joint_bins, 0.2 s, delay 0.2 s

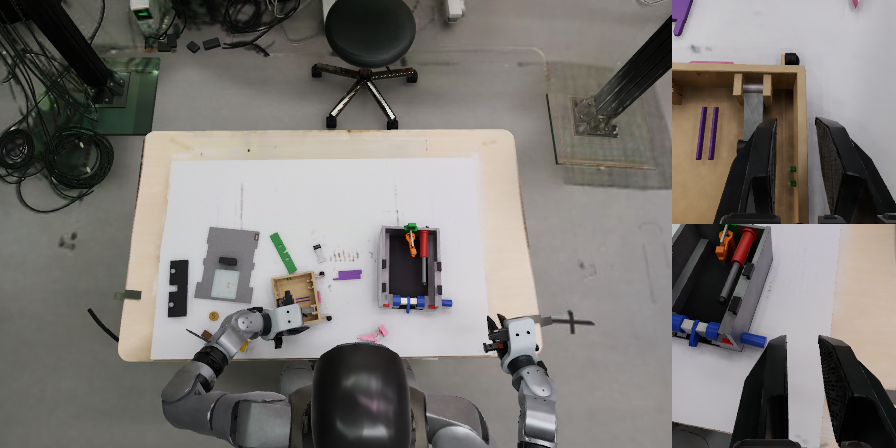R joints 47 -38 -37 -34 45 27 25, 169 -288 168, 80 14 -58, 17 -99 0, 16. L joints -14 56 -45 6 -17 -6 -42, 180 97 31, 11 -73 -68, -99 -17 3, 21. Camera 65 38 1115, 31 -1 -95, -1 -100 1

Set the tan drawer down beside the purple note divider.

128 128 128 128 128 128 128 54 128 128 128 128 128 128 128 67
